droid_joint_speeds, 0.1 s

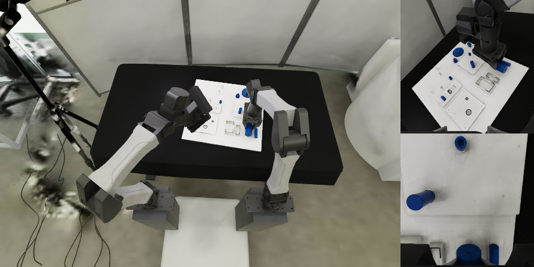R joints 9 112 80 -50 3 18, 347 -191 38, 14 -2 -99, -16 -99 0, 29. L joints -34 67 67 -35 10 25, 275 52 247, 57 -60 -57, -81 -53 -26, 55. Camera -175 28 955, 47 2 -88, 2 -100 -1

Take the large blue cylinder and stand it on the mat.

[-0.01, 0.18, 0.75, -0.88, -0.33, 0.33, 1.00, 0.00, 0.00, 0.00, 0.00, 0.00, 0.00, 0.24]
